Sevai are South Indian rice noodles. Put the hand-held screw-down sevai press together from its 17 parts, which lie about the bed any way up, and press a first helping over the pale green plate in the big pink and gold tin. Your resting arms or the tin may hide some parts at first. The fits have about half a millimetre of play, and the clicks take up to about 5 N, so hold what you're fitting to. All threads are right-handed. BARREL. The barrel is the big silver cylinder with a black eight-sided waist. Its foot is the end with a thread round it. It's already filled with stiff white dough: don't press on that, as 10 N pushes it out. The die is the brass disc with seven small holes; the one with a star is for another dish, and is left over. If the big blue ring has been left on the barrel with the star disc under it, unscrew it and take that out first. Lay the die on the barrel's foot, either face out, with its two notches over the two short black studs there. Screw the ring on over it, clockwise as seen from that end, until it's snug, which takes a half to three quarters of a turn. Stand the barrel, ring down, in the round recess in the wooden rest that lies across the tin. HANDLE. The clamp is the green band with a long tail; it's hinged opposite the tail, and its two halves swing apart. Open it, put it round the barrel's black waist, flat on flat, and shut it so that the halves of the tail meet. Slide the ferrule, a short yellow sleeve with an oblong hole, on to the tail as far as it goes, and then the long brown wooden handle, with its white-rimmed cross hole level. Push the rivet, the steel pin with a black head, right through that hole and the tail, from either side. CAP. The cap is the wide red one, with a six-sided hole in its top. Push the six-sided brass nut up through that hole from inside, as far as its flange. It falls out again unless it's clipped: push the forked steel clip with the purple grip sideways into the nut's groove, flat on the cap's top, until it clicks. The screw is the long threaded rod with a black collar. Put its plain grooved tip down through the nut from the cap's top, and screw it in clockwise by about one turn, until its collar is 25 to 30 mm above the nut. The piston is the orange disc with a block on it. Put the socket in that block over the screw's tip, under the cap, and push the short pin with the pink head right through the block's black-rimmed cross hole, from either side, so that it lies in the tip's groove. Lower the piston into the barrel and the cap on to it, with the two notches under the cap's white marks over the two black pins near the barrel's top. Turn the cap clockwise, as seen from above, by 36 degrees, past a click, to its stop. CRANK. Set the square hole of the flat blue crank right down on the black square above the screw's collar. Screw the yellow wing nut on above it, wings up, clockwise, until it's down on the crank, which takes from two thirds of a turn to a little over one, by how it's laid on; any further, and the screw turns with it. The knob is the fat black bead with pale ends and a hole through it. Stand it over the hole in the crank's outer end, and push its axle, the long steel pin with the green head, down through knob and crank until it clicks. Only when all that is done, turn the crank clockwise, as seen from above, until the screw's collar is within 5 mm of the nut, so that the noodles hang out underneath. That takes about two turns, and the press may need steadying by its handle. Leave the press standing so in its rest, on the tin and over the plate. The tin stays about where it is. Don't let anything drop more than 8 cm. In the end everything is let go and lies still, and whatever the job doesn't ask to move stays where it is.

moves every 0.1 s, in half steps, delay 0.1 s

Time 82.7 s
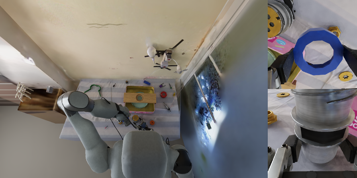C564 R496815319436534568573500568056e588762192 L480789313498600509415503448071e422645303

L613490519484508497490e551538545
L591502520488506497490e533548542
L551516509492502497490
L522522505
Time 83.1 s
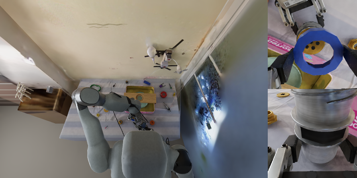C564 R496815319436534568573500568056e588762192 L498789316500600500413500451071e431650310

L502516500
L500506500e490514505
Le488510503
hold
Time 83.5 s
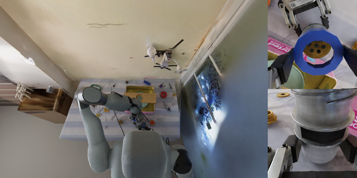C564 R496815319436534568573500568056e588762192 L498791315500600500413500451071e432654312

hold
hold
Le476522504
Le457546509
L504500496e465540508
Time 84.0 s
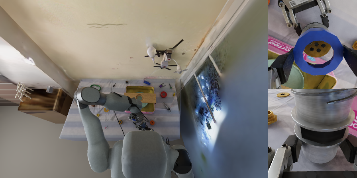C564 R496815319436534568573500568056e588762192 L498791316499600500413499451071e430656313

hold
hold
L496500502
L496500502
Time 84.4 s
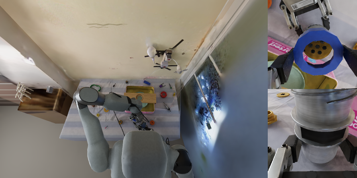C564 R496815319436534568573500568056e588762192 L499791316500600500413500451071e427659313

hold
hold
hold
hold
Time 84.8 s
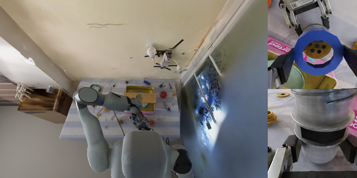C564 R496815319436534568573500568056e588762192 L498791316500600500413500451071e426660314

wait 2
L500506500
L500512500
L500514498
L500510500
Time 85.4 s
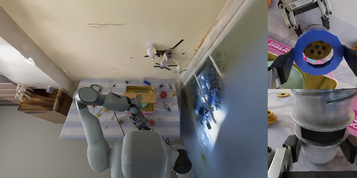C564 R496815319436534568573500568056e588762192 L498792315500600500413500451071e426661314

L500504500e494508502
Le494506500
hold
hold
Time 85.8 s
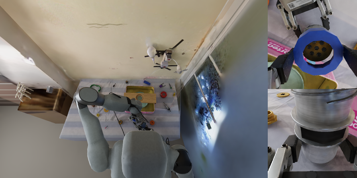C564 R496815319436534568573500568056e588762192 L498793315500600500413500451071e426663314

L500502500
L500504500
L500506500
L500506502
L500506502
L500506500e492514501
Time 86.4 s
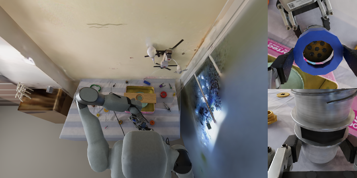C564 R496815319436534568573500568056e588762192 L498794315500600500413500451071e426664315

L500508500e490516503
L502508498
L500508500
L500508502
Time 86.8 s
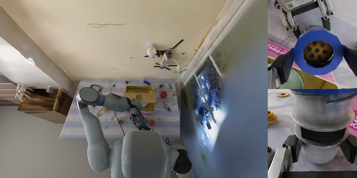C564 R496815319436535568573500568056e588762192 L498795315500600500413500451071e425666315

L500508500
L500508500
L500508500
L498510500
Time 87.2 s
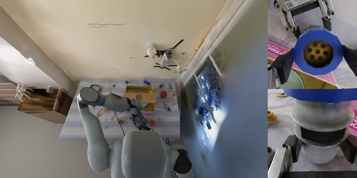C564 R496815319436535568573500568056e588762192 L499796315500600500413500451071e426666316

L500500500
hold
L500500500
hold
L500500500500524500490
L500500500500548500490
L498502500500564500490
L498502500500572500490
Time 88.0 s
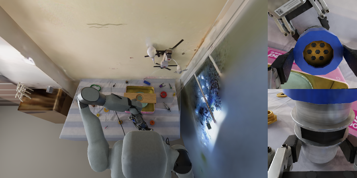C564 R496815319436535568573500568056e588762192 L499797315500600500404500473071e427665316

L500502500500574500490e506500502
L500502500500572500490e500510504
L500502498500572500490
L500500498500572500490
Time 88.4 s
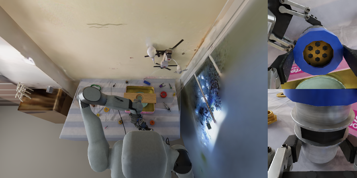C564 R496815319436535568573500568056e588762192 L498797315500600500404500528071e429664316

L500500498500572502490
L500502500500572500490e496516504
L502502500498572500490e492518503
L502502498498572500490
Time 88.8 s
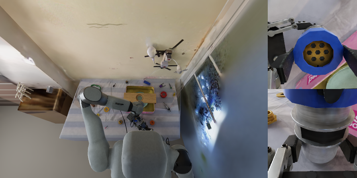C564 R496815319436535568573500568056e588762192 L498797315500600500439500579071e431663316

L502500498500572500490
L502500496500570500490e567424486
L498500500500572502490
L498500500500574500490
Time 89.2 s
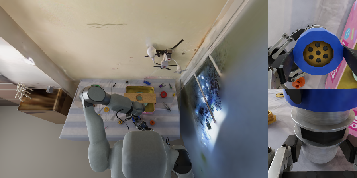C564 R496815319436534569573500568056e588762192 L499798316500600500482499598071e437658315

L498500498500572500490e547456485
L498500496500572500490e563444480
L498500498500574502490
L498500498500572502490
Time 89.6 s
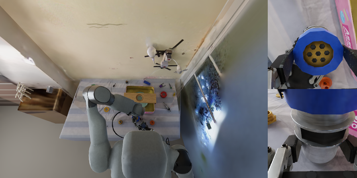C564 R496815319436534569573500568056e588762192 L499798315500600501543500590071e446650313

L498500498500572500490e516486493
L498500498500574500490e504494496
L500502498498572500490
L500502498500572500490
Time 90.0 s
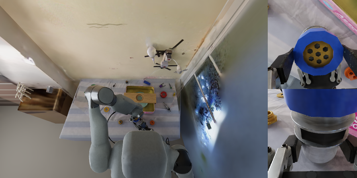C564 R496815319436534568573500568056e588762192 L499799315500600500584500554071e450646311

L500500498500566500490
L498500498500558500490e486506503
L498500498500532500490e475514508
L502500496
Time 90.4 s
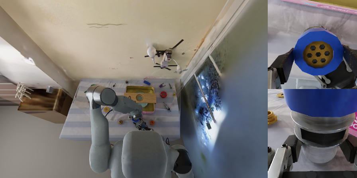C564 R495815319436534568573500569056e588762192 L498798315500600501598500519071e452645310

hold
hold
hold
L500500498500500500518
